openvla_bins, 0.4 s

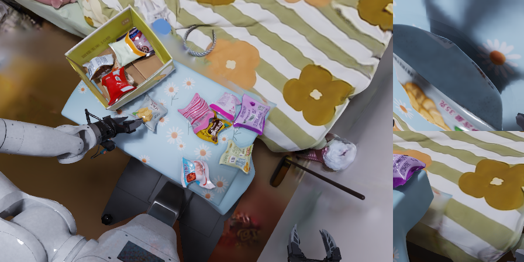R 339 303 780, 9 -79 61, 99 12 0, 79. L -238 -47 966, 58 -33 74, -81 -16 57, 78. Camera 1039, 0 -5 -100

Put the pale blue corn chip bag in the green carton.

128 128 128 128 128 128 255 145 118 149 128 126 127 255
